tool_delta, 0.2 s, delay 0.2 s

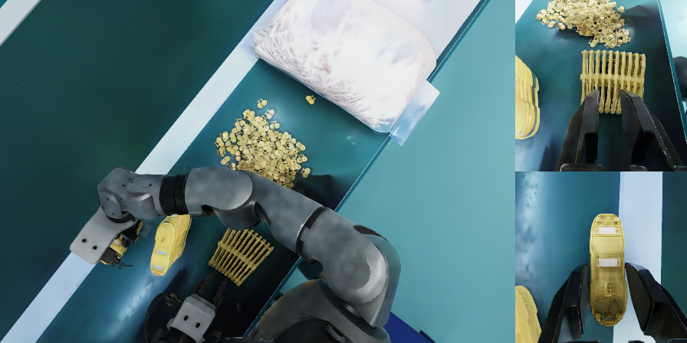R -259 717 -33, -31 83 -47, -83 0 56, 32. L -70 687 -106, 46 51 73, 85 0 -53, 17. Camera 759, 0 99 13, 100 0 0

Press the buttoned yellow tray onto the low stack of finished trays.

R493500507500500500489 L500500500500500500501
